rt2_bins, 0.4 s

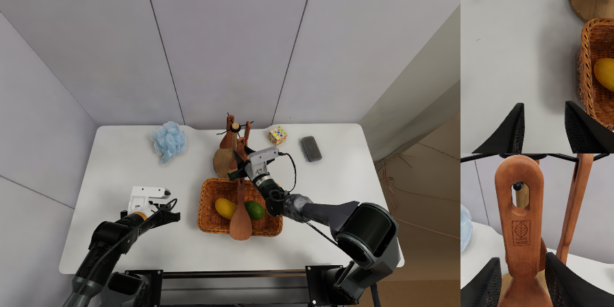R 395 -23 195, 87 41 -27, 43 -90 0, 35. L 209 225 200, 49 -18 -85, -10 -98 15, 34. Camera 20 33 915, 46 -2 -89, -3 -100 1

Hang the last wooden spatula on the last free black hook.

0 122 125 130 128 128 128 167 128 128 128 128 128 128 168
